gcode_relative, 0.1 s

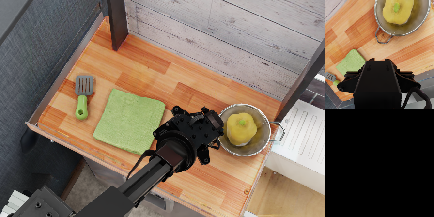R 271 -24 67, 17 18 -97, -52 -82 -24, 20. Camera 64 -88 766, 32 16 -93, 46 -89 0

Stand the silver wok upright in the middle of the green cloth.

G91 G1 X2.6 Y-23.1 Z1.5 A2.4 B-1.6 C-7.2 S19.0
